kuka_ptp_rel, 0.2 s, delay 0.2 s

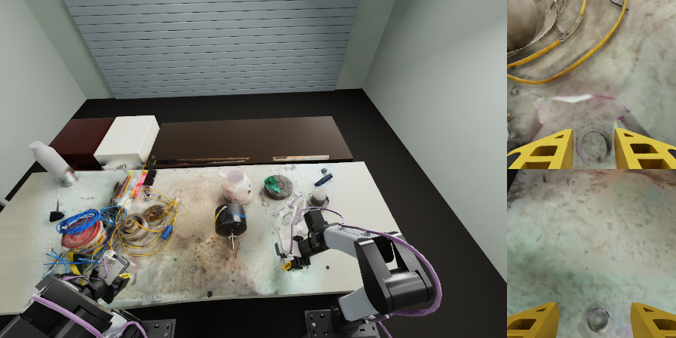R joints 10 87 32 -27 -45 -86, 200 -156 35, -3 71 -70, 99 13 9, 44. L joints 61 73 22 -33 43 97, 180 402 36, 64 -25 -72, -55 -81 -21, 23. Camera -88 -46 847, 67 -2 -75, -5 -100 -1

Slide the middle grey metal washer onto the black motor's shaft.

R: GRIP(44.3)
L: PTP_REL {A1 -8.73, A2 -10.60, A3 -3.79, A4 3.67, A5 -5.15, A6 0.64}
L: GRIP(19.6)
